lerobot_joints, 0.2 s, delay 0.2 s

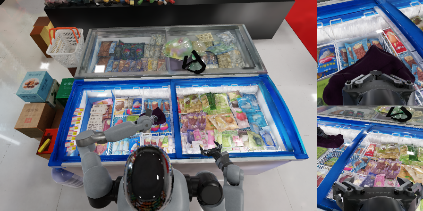R joints -120 72 72 135 20 -32 -38, 306 -345 363, 80 21 -57, 27 -96 2, 102. L joints 10 -57 53 -96 -102 28 -55, 576 4 275, 60 -20 -77, -33 -94 -1, 0. Camera -85 -31 1480, 53 0 -85, -3 -100 -2
{"right_j1.pos": -120.2, "right_j2.pos": 72.2, "right_j3.pos": 71.8, "right_j4.pos": 135.1, "right_j5.pos": 19.8, "right_j6.pos": -31.7, "right_j7.pos": -37.8, "right_grip.pos": 100, "left_j1.pos": 9.8, "left_j2.pos": -56.9, "left_j3.pos": 52.6, "left_j4.pos": -96.4, "left_j5.pos": -101.7, "left_j6.pos": 27.5, "left_j7.pos": -54.7, "left_grip.pos": 0}

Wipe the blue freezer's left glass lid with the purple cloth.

{"right_j1.pos": -120.2, "right_j2.pos": 72.2, "right_j3.pos": 71.8, "right_j4.pos": 135.1, "right_j5.pos": 19.8, "right_j6.pos": -31.7, "right_j7.pos": -37.8, "right_grip.pos": 100, "left_j1.pos": 11.5, "left_j2.pos": -57.6, "left_j3.pos": 54.6, "left_j4.pos": -103.9, "left_j5.pos": -104.7, "left_j6.pos": 27.2, "left_j7.pos": -61.0, "left_grip.pos": 0}
